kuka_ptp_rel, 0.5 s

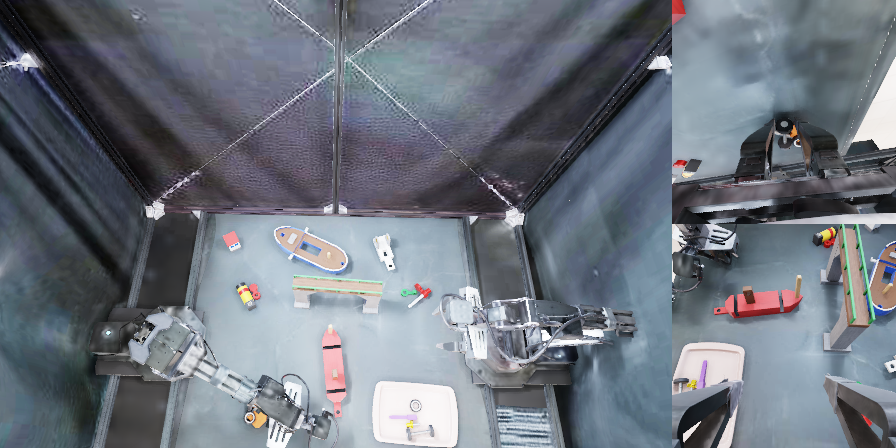R joints -2 -55 43 0 59 0, 1 -243 259, 1 66 -75, 100 -1 1, 65. L joints -26 23 11 -5 69 -11, -175 148 22, 4 23 -97, -97 24 1, 29. Camera -222 6 1251, 44 0 -90, 2 -100 1

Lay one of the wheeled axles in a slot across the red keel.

L: PTP_REL {A1 0.01, A2 -2.49, A3 -2.10, A4 0.15, A5 4.89, A6 -0.39}
L: GRIP(0.0)
